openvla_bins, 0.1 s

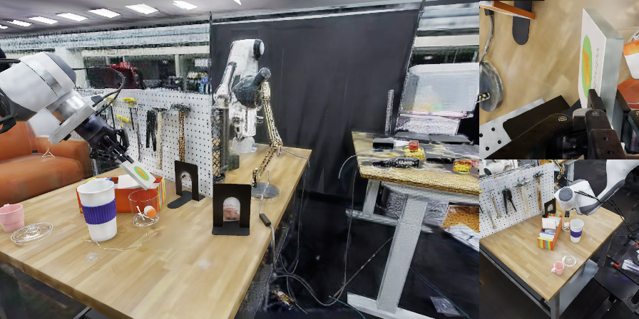R -340 6 719, 60 72 34, -78 63 6, 12. Camera 438, 3 -95 -30

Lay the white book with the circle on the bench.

138 135 110 128 133 130 1
